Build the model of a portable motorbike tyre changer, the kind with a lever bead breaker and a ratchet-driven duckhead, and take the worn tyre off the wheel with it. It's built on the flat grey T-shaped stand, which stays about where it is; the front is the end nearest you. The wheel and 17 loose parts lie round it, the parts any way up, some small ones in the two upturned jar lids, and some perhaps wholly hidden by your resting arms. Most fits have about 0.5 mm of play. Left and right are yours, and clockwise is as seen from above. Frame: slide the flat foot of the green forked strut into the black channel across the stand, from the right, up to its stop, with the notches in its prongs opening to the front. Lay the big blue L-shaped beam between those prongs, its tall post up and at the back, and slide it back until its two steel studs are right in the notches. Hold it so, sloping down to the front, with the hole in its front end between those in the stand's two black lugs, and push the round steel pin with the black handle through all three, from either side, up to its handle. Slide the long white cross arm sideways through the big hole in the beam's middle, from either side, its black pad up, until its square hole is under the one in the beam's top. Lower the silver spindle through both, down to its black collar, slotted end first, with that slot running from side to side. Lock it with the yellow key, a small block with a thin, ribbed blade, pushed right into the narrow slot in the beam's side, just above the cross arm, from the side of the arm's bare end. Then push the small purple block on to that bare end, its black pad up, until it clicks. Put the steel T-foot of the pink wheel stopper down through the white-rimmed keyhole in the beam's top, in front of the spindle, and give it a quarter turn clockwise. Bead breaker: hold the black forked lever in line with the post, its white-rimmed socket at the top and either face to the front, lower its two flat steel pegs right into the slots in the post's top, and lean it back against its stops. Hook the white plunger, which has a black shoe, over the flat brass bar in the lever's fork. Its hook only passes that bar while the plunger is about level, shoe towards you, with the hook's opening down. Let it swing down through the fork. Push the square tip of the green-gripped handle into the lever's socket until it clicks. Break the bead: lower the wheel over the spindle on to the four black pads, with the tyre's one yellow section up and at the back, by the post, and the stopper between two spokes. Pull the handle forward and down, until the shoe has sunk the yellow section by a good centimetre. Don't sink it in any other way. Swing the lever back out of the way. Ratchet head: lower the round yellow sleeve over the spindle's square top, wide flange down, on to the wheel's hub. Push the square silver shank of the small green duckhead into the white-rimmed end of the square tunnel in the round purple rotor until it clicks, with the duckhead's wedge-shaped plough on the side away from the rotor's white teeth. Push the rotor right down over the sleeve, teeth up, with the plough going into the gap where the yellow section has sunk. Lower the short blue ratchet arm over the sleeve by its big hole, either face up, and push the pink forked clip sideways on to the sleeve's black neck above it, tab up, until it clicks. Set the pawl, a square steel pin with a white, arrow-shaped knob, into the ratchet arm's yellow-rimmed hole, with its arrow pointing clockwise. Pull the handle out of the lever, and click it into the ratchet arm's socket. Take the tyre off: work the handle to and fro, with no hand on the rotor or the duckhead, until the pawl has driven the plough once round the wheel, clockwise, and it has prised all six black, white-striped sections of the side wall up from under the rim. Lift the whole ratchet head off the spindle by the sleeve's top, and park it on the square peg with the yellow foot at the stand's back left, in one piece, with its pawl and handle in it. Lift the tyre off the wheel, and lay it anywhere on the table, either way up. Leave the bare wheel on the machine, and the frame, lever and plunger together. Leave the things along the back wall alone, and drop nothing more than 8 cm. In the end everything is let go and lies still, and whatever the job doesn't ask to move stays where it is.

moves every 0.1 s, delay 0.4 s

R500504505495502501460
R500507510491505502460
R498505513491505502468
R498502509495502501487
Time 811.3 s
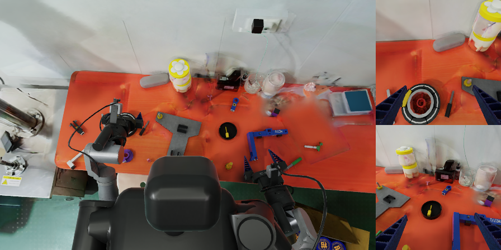C572 R571757305475528593596500526104e587694185 L435758350510559580599499488103e427752243

R497503509494502501500
R499507511491505502500
R497505513490505502500
R498503509494503502500
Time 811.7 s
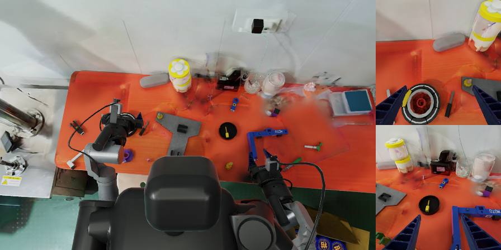C572 R572760308480538590598504520060e592694189 L435758350510559580599499488103e427752243

R497502509495502502500
R499507510491504502500
R497506513490505502500
R497503510494503501500
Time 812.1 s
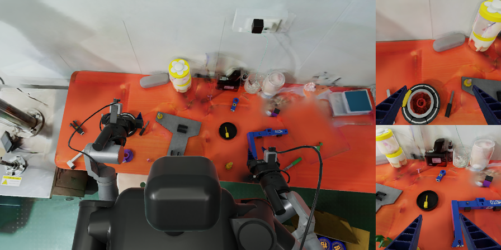C572 R572762312485548586599509513058e599694196 L435758350510559580599499488103e427752243

R494503509496502501500
R493508508493504501500
R491508510493504502500
R491507511493503502500
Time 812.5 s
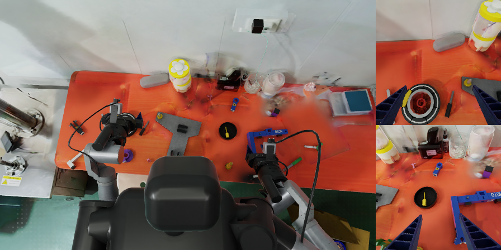C572 R572765315489558581599512505058e605695205 L435758350510559580599499488103e427752243

R495504507496502501500
R493503505499501500500
R490507502498502500500
R486507504498502500500
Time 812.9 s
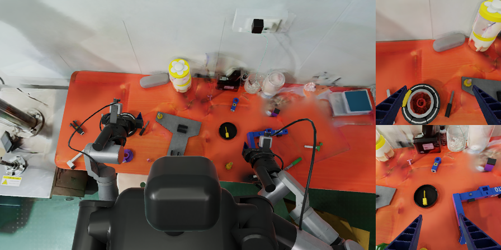C572 R569768319492566575599514498058e609700214 L435758350510559580599499488103e427752243

R486507504498502500500
R485507504
R486507504499502501500
R487507503498503500500
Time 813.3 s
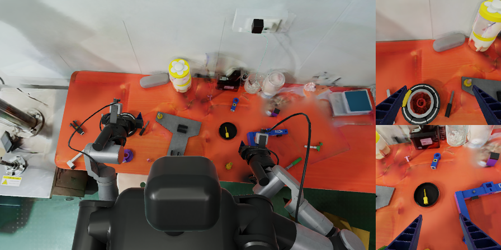C572 R567771320494569572599514495058e609705220 L435758350510559580599499488103e427752243

R490505503
R488504501
R488506499
R486507497499501500500
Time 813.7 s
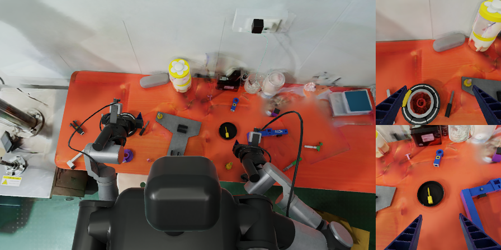C572 R562774321497570571599513491058e607714225 L435758350510559580599499488103e427752243

R486506498
R485506498499501500500
R485506498
R485506498499501500500
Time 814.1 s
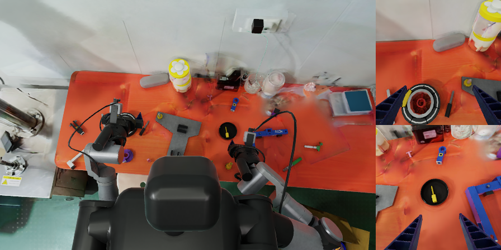C572 R557776321498571570599513489058e603721227 L435758350510559580599499488103e427752243

R488506498
R488506497498501500500
R488507495496502499500
R487506495496502500500
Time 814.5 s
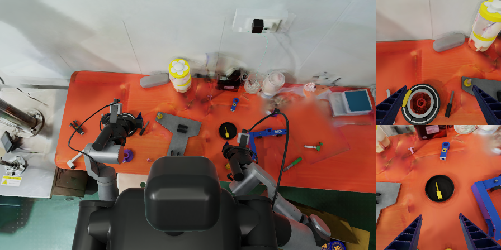C572 R552779320500572570598512488058e598728229 L435758350510559580599499488103e427752243

R487506495496501500500
R487506494496501500500
R486506495496502500500
R487506495496502500500
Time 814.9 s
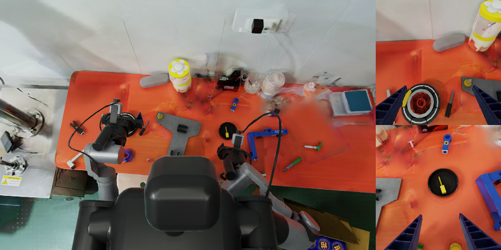C572 R547781319502575567598511485058e593734231 L435758350510559580599499488103e427752243

R491504497
R492504495496501500500
R490506492494502500500
R487506493493502501500
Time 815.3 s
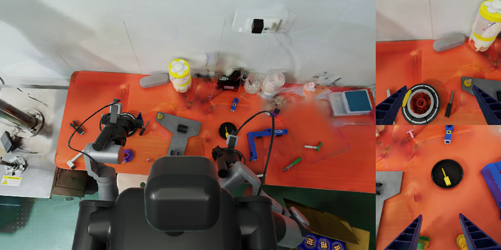C572 R542784316504578562598509481058e587739235 L435758350510559580599499488103e427752243

R488506492493502501500
R489505493494502500500
R491504494495501500500
R491504494495502501500
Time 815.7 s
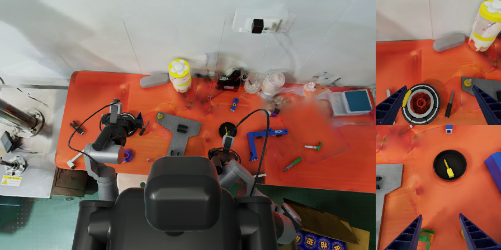C572 R539786313506583556597508478058e582742238 L435758350510559580599499488103e427752243

R491505493494502501500
R490505493494502500500
R491504494495502500500
R492504495495502500500
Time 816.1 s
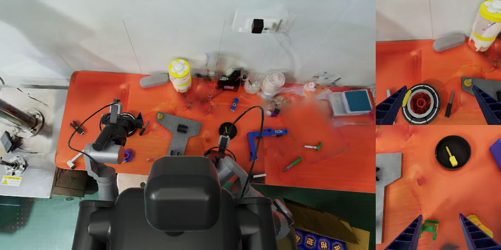C572 R535788310507587549597506475058e577746241 L435758350510559580599499488103e427752243

R494505495497501502500
R497502497497501499500e539471558
R497501498497501499500e542467566
R503500501498500496500e525473551
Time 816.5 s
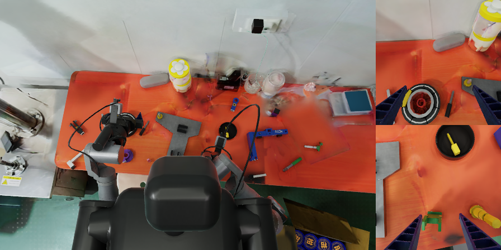C572 R531790307507591541596505472058e573747246 L435758350510559580599499488103e427752243

R498501499497500498500
R496502497497500500500
R498502498498501500500
R497502496497501500500e501492514
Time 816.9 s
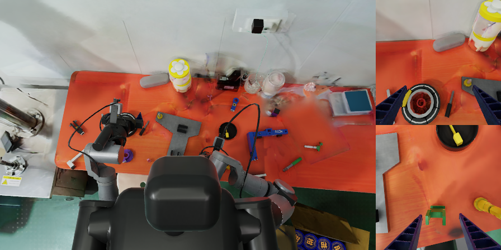C572 R529791305507593537595505469058e581741259 L435758350510559580599499488103e427752243

R497502498e502491517
R497501500498500499500
R497502497
R496502498498501500500e500492513
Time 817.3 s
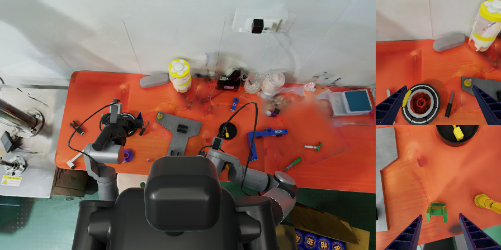C572 R528792304508594533595503468058e582738265 L435758350510559580599499488103e427752243

R497502497497501500500e502488517
R498501500498500500500
R497502498498501500500
R497502497498501500500e500491513
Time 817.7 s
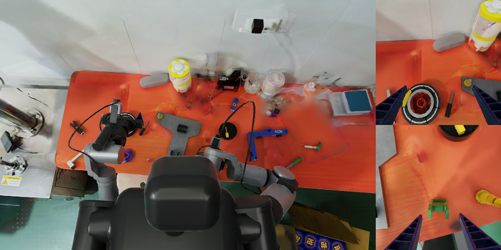C572 R526793303509595529594502467058e581736270 L435758350510559580599499488103e427752243

R497501498498501500500e501487517
hold
hold
hold
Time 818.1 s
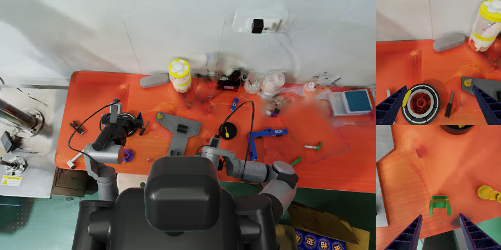C572 R525794301509596526594501466058e582733274 L435758350510559580599499488103e427752243

hold
R501505501
R501509502
R502511501499500500500e504491507
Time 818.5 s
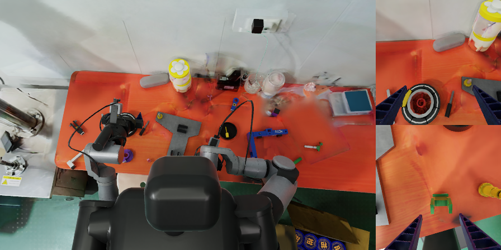C572 R525794301509597524594500465058e582730278 L435758350510559580599499488103e427752243

R502510500e505488510
R503507503
R501507502499500500500
R501507502
R501506501e502492507
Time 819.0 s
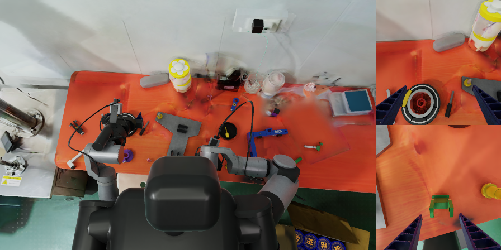C572 R525797301509597524594500465058e583729279 L435758350510559580599499488103e427752243

R501506500e502490509
R502503501
R501503500
R500504501
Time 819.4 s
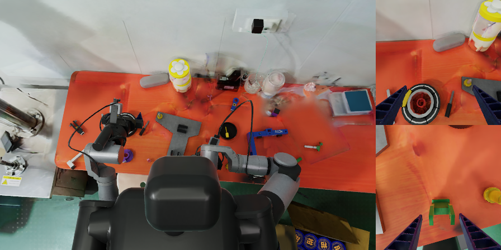C572 R525800302508597523594500465058e583727280 L435758350510559580599499488103e427752243

R500505501
R500505501e500494505
R500506500e500493506
R502505502
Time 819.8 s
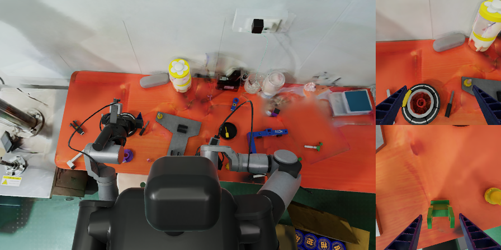C572 R526801303509597523594500465058e584725282 L435758350510559580599499488103e427752243

R501505501
R501504501
R500505500
R500503500
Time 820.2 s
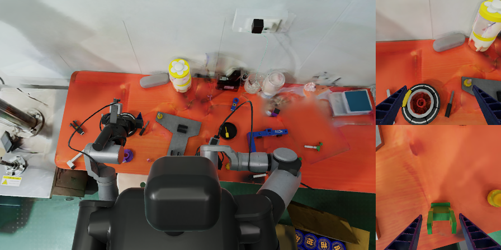C572 R526804303509597523594500465058e584724283 L435758350510559580599499488103e427752243

R500502499
hold
hold
hold
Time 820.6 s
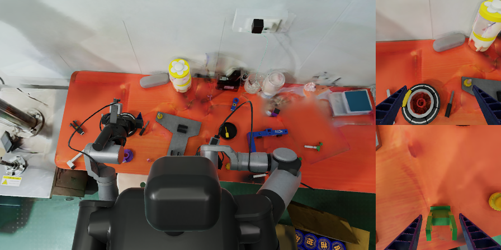C572 R526805304509597523594500465058e584724283 L435758350510559580599499488103e427752243

hold
R499500499499501500460
R499500499499501500460
R499499501500500501460
R500499501500500501465
R501500500500500500465
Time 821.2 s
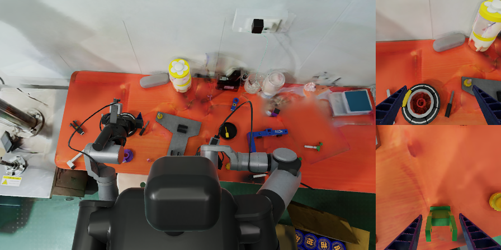C572 R526805304509597523594500465051e584724283 L435758350510559580599499488103e427752243

R500500499500500500465
hold
hold
hold
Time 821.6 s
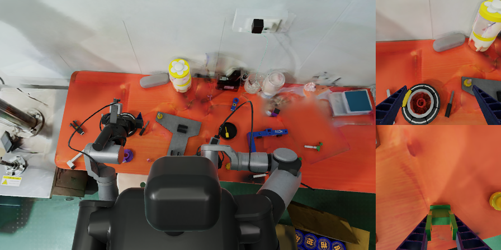C572 R526805304508597523594500465036e584724283 L435758350510559580599499488103e427752242

hold
L495501486500504497500
L491502472500508494500
L484504468499506494500e461489461
L485503469499506494500e459484459
L485504466500508495500
L485504468500507495500
L485505468499507494500
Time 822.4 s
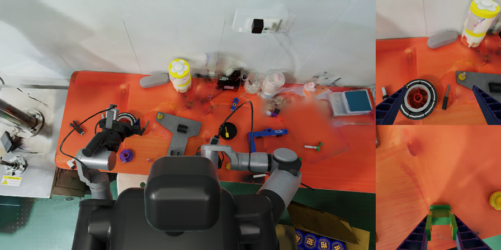C572 R526805304508597523594500465036e584724283 L434758343520558579598493480103e422751235

L486505468499507494500
L484505471499506495500e488481471
L489504482499503497500e491487483
L491504486499502497500
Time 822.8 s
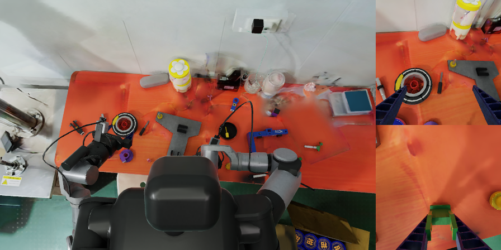C572 R526805304508597523594500465036e584724283 L430759330535555576593484468103e411745219

L495502485499504496500
L492503485499503497500
L493503488499503498500
L495503490
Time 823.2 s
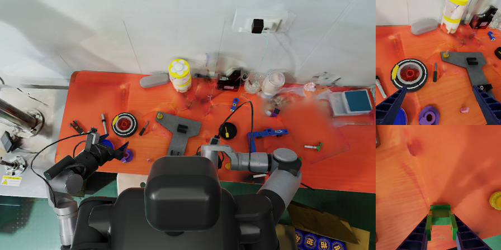C572 R526805304508597523594500465036e584724283 L427760320545552572589477460103e407739209

L496502492500501499500
L497501493500502498500
L496501494
L497501494499501499500
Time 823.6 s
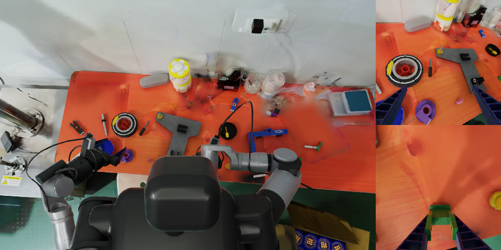C572 R526805304508597523594500465036e584724283 L425761315551551569586474456103e406737206

L498501494
L497502495500501499500
L498501497
L499501499
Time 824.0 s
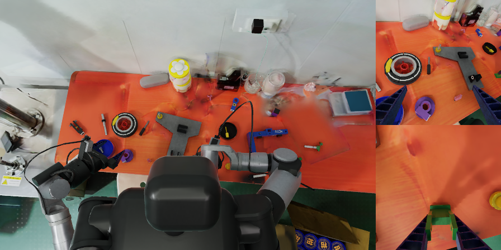C572 R526805304508597523594500465036e584724283 L424761312554550568584472454103e406736205

hold
hold
R500485500
R500470500
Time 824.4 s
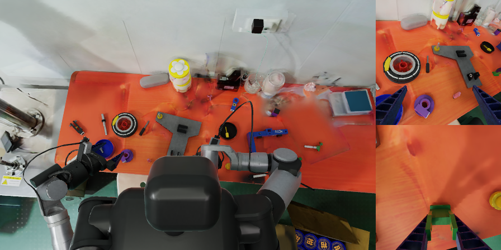C572 R526805304508597523594500465036e584724283 L423761311555549568583471453103e406735204

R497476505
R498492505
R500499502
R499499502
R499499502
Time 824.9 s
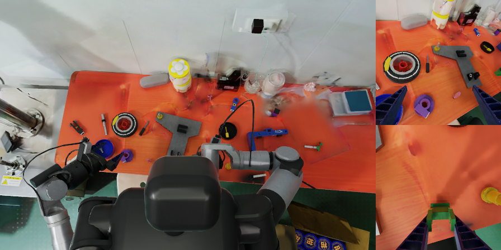C572 R526799303509597522594500465036e585722284 L423761311555549568584471453103e406735204

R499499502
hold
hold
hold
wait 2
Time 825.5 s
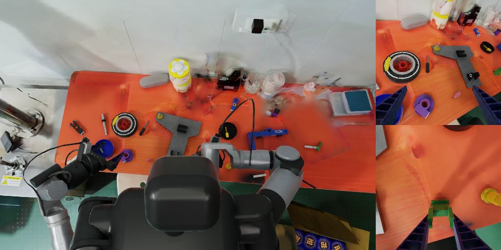C572 R526798303508597522594500465036e584721285 L423761311555549567584471453103e406735204

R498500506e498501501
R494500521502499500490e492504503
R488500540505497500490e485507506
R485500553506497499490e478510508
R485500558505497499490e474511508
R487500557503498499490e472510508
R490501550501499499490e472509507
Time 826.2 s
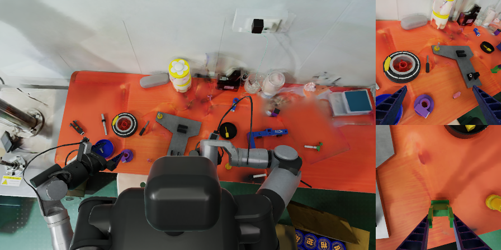C572 R524798309508597524594500467036e582722286 L423761311555549567584471453103e406735204

R493502540500499499490e475507505
R496503527499499500490e481505503
R498504514e489504501
R500504505e495502500
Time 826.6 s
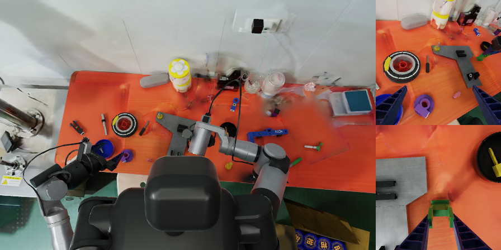C572 R518798331508595530596501473036e572726289 L423761311555549567584471453103e406735204

R501504500
R502504498
R502504498
R501504498
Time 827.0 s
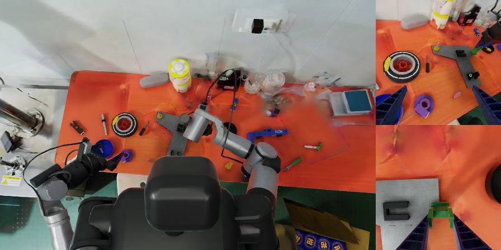C572 R515798342507595530597501474036e565728290 L423761311555549567584471453103e406735204

R501504498
R502504498
R502504498
R502504498
R498502499
R494501499
R492501499
R493500499
R494500500e496494507
R494499500e496492508
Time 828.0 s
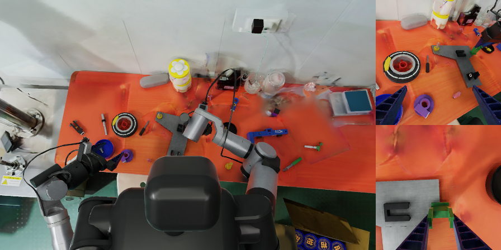C572 R515798342508595530597500474036e564728290 L423761311555549567584471453103e406735204

R497499501
R497499501
R496499501500500499490
R496499500
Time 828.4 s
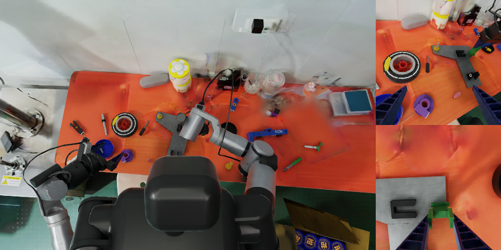C572 R511798342507595529597501474036e562727292 L423761311555549567584471453103e406735204

R497501500
R497502500e498494505
R496502501e498493506
R498502503
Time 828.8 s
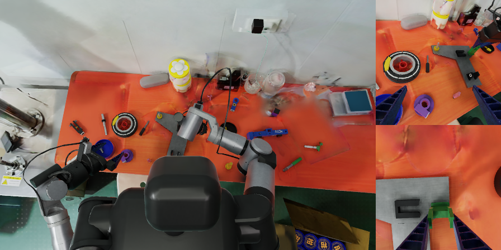C572 R510797342508595530597500474036e560726293 L423761311555549567584471453103e406735204

R497503502
R495502500
R496502501
R498501501
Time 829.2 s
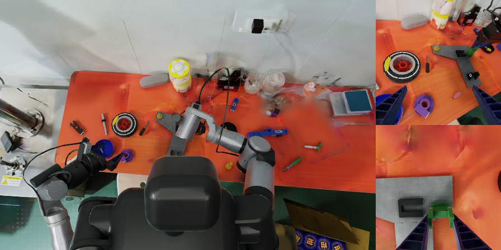C572 R508797343508595530597500474036e559725295 L423761311555549567584471453103e406735204

hold
hold
hold
hold
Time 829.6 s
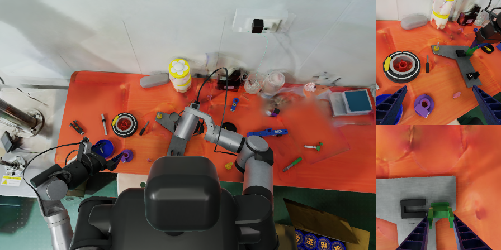C572 R507798343508595529597500474036e557725295 L423761311555549567584471453103e406735204

R498502500
R497502501501500500490
R496503501
R498503500
R499503499
R500503498
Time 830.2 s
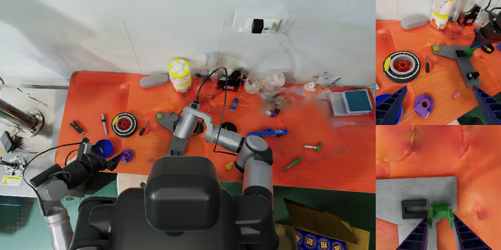C572 R506798343508595530597500474036e557725295 L423761311555549567584471453103e406735204

R500503498
R500503498
R500503498
R500503498
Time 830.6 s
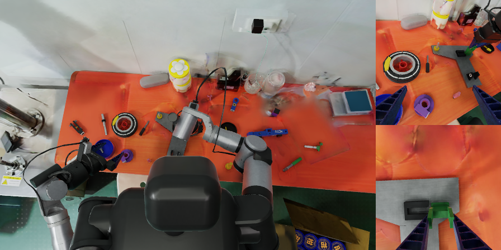C572 R505798344508595531597500474036e556725296 L423761311555549567584471453103e406735204

R500503498
R500503498
R500503498
R500503498
R500503498
R500503498
R500503498
R500503498
R500503498
R500503498
R500503498
R499503498
R498503499
R497503499
R497503499
R497503498
R497503498
R496503498
R494503499
R500500500
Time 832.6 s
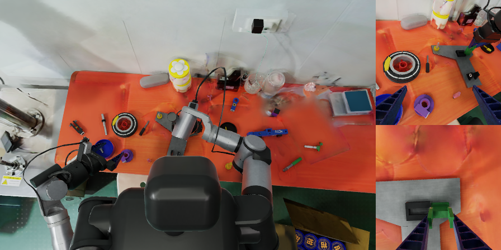C572 R505798345509595531596500474036e555724296 L423761311555549567584471453103e406735204

R500500500500500500490
hold
hold
hold
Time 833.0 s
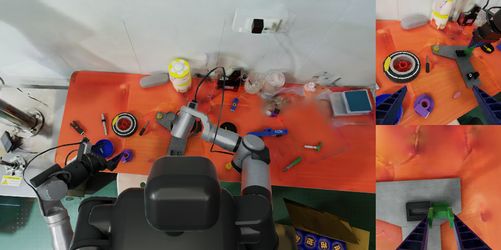C572 R504798345509595531596499474036e554724296 L423761311555549567584471453103e406735204

hold
R502500499
R503500498
R503501499
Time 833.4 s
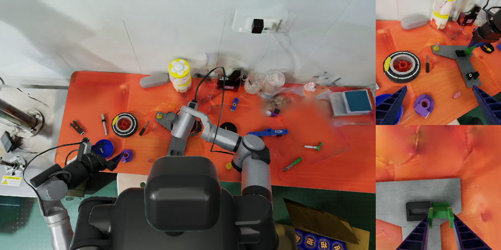C572 R504798345509595531596499474036e554724296 L423761311555549567584471453103e406735204

R503501499
R502501500
R502501500
hold
hold
R501500499501499500490
R500500498502499500490
R499500498
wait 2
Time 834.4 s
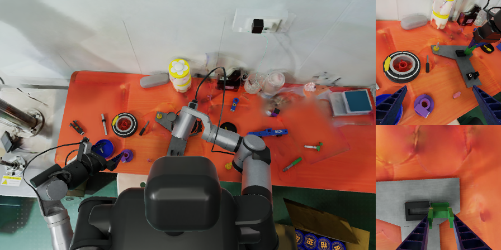C572 R505798345509595531597499474036e555724296 L423761311555549567583471453103e406735204

hold
hold
R499500500
R498500500
